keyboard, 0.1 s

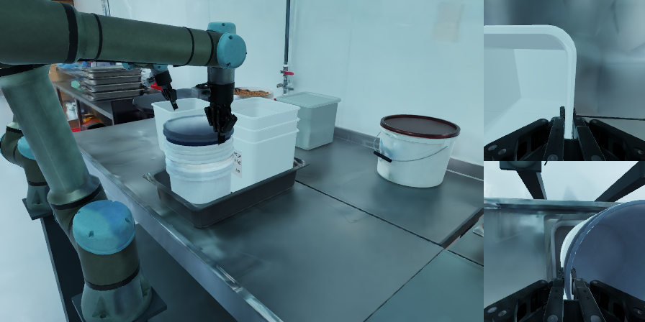R -66 335 992, -5 100 6, -63 -8 77, 12. L -327 401 1664, 31 95 2, -56 16 81, 10. Camera 611, 0 38 92, 100 0 0

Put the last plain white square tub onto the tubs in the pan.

R> z36 L> d8 r27 s8 x9
